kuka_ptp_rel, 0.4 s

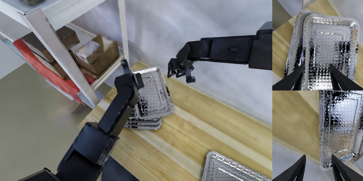R joints -71 31 107 -73 66 22 -49, 597 -166 139, -3 24 -97, -18 95 25, 48. L joints 13 2 -31 92 14 44 -68, 545 33 140, 49 -17 -86, 17 -94 28, 49. Torso joints 20. Base. Camera 221 24 646, 50 1 -87, -1 -100 -1

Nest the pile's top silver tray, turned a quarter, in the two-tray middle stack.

R: PTP_REL {A1 0.72, A2 -6.55, A3 0.23, A4 0.82, A5 2.20, A6 7.85, A7 5.51}
R: GRIP(41.9)
L: PTP_REL {A1 -6.64, A2 -2.65, A3 4.53, A4 -0.68, A5 10.72, A6 -9.38, A7 15.25}
L: GRIP(40.7)
SET_base({forward 0.4, left -0.1, turn_left 0.09})
